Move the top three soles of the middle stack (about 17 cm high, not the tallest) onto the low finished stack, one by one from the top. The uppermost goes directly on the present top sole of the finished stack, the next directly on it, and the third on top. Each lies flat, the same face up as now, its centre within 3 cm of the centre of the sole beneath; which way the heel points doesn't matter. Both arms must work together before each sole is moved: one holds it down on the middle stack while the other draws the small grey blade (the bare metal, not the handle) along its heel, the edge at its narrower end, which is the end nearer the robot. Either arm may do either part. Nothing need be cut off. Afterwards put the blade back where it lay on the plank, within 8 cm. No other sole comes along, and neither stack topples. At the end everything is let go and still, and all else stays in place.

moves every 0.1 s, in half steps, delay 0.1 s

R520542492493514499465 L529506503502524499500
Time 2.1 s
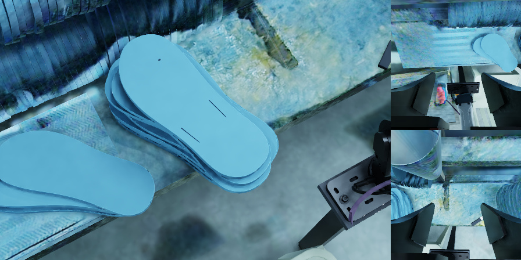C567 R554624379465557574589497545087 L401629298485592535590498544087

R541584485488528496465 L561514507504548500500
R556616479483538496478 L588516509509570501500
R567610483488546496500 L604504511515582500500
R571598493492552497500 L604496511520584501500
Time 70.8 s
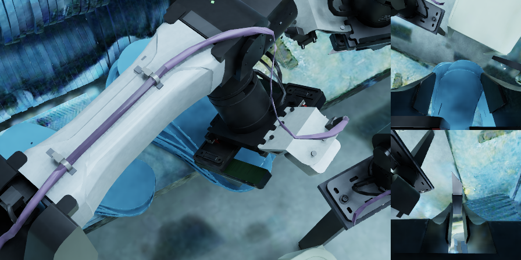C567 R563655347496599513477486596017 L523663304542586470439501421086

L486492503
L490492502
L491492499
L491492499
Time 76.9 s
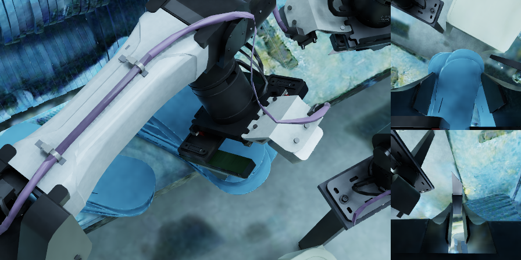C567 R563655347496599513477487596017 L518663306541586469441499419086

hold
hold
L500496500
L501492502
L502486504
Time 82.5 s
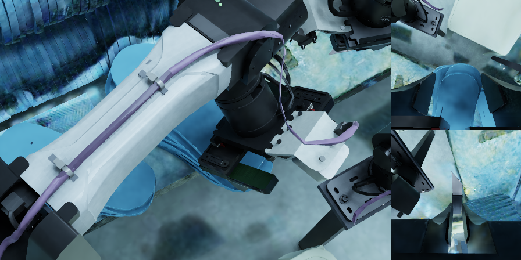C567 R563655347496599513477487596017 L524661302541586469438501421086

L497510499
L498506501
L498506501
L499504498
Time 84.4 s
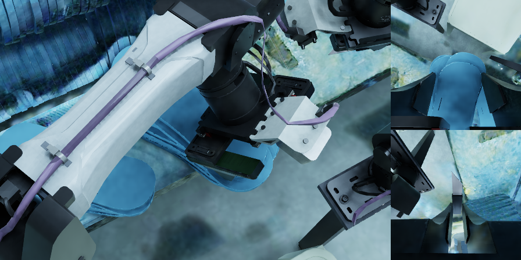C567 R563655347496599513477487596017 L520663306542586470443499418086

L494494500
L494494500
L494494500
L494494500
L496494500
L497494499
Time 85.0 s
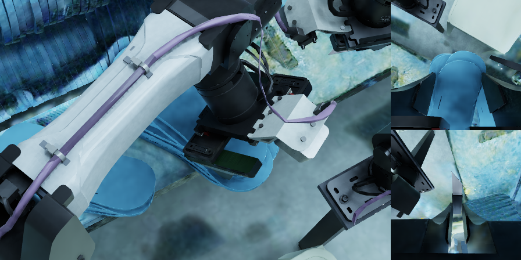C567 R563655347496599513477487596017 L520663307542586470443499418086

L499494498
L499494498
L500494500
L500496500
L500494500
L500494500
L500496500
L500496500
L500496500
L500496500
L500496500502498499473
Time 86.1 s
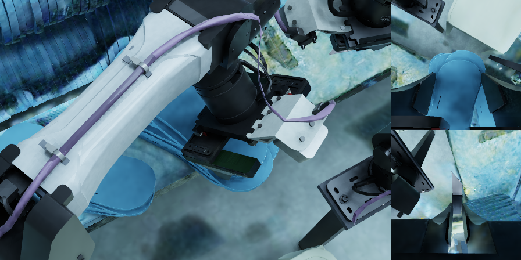C567 R563655347496599513477487596017 L519663306541586469443498418086

L500496500502498499473
L500496500502498499480
L501496502502500499480
L501496502502500499480
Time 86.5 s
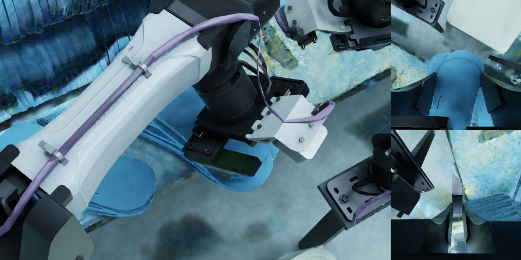C567 R563655347496599513477487596017 L519663306541586469443498418081

L501496502
L501496502
L501488502504498498490
L498478501
L497470499505496496490
L496464500506496498490
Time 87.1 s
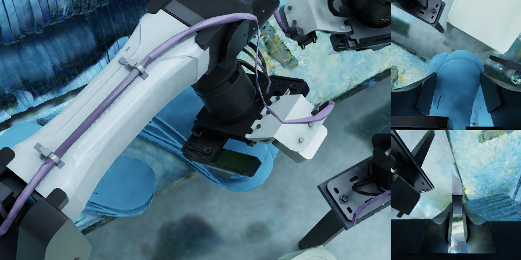C567 R563655347496599513477487596017 L519662306542586470443499418081

L496472500
L496480502
L496490502
L497492503
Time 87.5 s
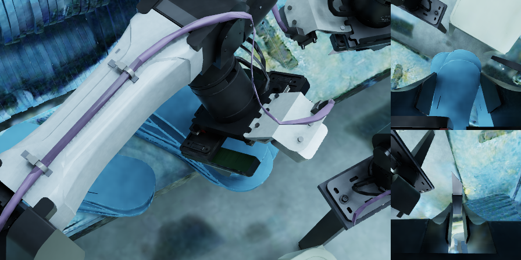C567 R563655347496599513477487596017 L519659306544586472444502418081

L497492503
L497492503
L497494503
hold
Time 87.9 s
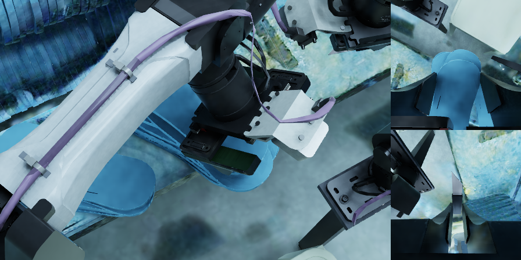C567 R563655347496599513477487596017 L519658306544586473444503417081

L498504501
L498506501
L499508503
L501508502
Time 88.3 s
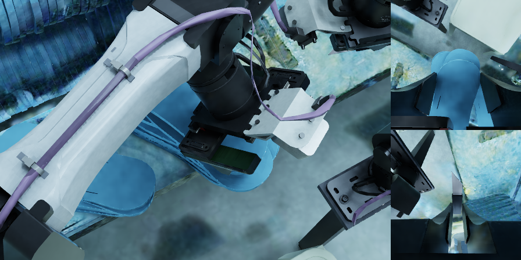C567 R563655347496599513477487596017 L518657306544586473445502417081

L501506502
L499506503
L472506494498496501490
L443506487498492501490
L425504481498490501490
L421490482505490496490
L426484483510492494490
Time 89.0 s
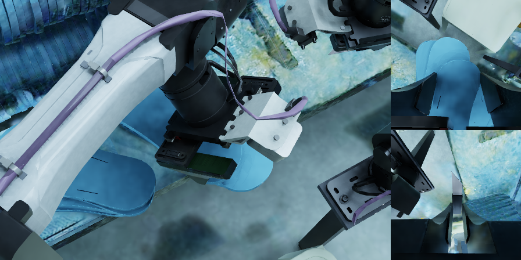C567 R563655347496599513477487596017 L509659303542586471450495413081

L430490481508494494490
L430500483508494494490
L428510482507494495490
L427516480505494496490
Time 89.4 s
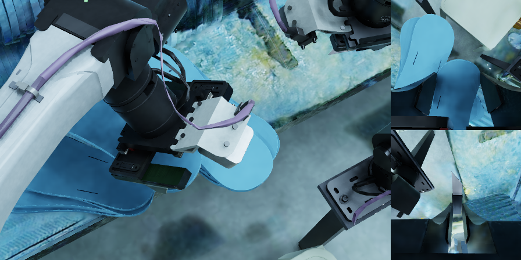C567 R563655347496599513477487596017 L496657300545586475457496410081

L428522482507494495490
L430530483508494494490
L435536483507494495490
L454554493508498494490
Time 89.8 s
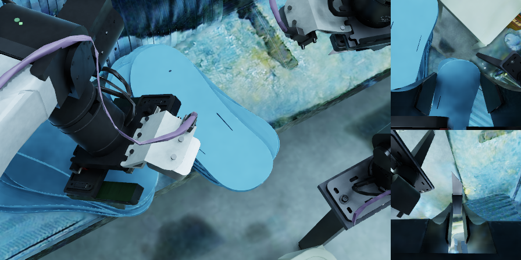C567 R563655347496599513477487596017 L483661296546586478465495406081

L471572503509500496490
L486570508509502496490
L498572516511502495490
L505568524513502495490
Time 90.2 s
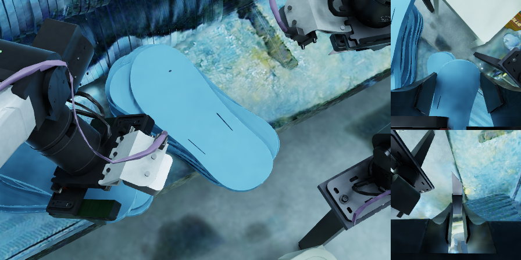C567 R563655347496599513477487596017 L477670295547586478469493405081

L508570520511502495490
L508556519509502496490
L509552516506502498490
L508552514
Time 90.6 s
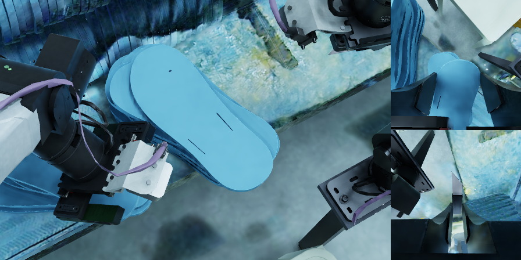C567 R563655347496599513477487596017 L478678297548586482469498405081

L506552508
L505550502
L504542500
L504538498
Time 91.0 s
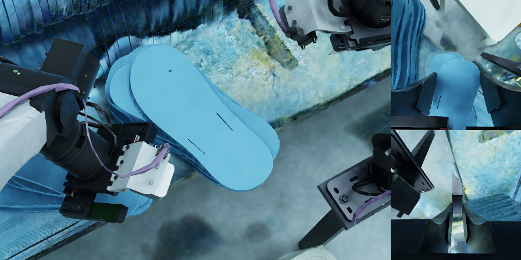C567 R563655347496599513477487596017 L478682299548586483469499405081

L506538498
L505540496
L504542494
L504536494
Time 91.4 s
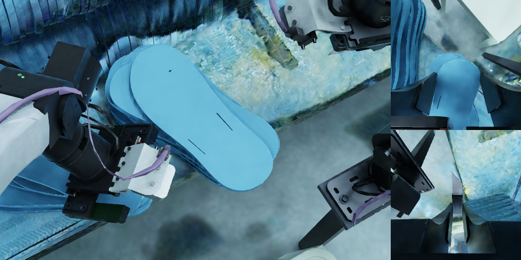C567 R563655347496599513477487596017 L478685299549586484469500405081

L503528492
L503524492
L503522490
L503522490
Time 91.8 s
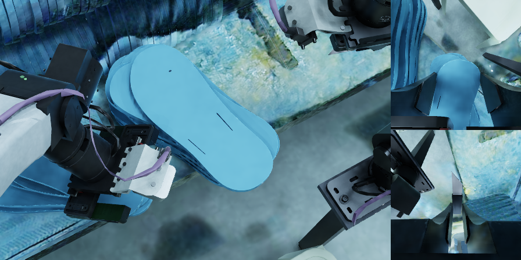C567 R563655347496599513477487596017 L478686300549586484469500405081

L502522488
L501520491
L502512495
L502504499
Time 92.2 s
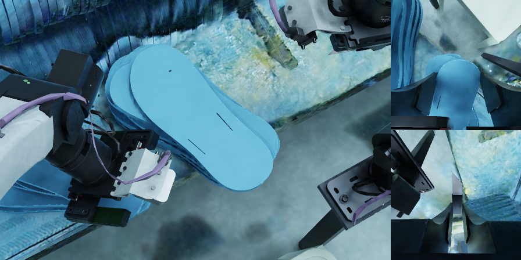C567 R563655347496599513477487596017 L478689299548586483469498405081

hold
hold
hold
L502500499499502498514
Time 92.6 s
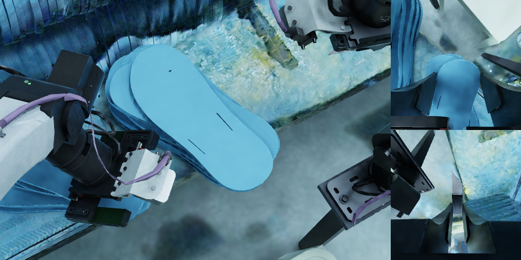C567 R563655347496599513477487596017 L478689299548586483469499405081

L502500499499502498507
L501500497500500500506
hold
hold
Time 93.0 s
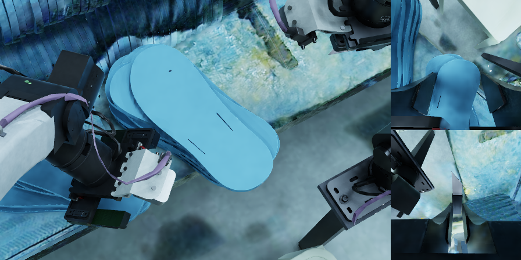C567 R563655347496599513477487596017 L478689299548586482469498405086

hold
L501480497
L498464496
L494430485
L488394475504500498500
L488360486511498500500
L485344491515498500500
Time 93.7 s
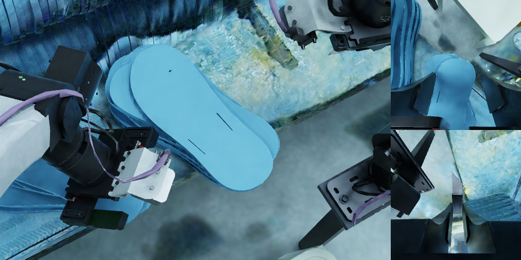C567 R563655347496599513477487596017 L478682297548586483469499405086

L488354513515498505500
L488370529514496507500
L487386548515496509500
L487400559513494510500
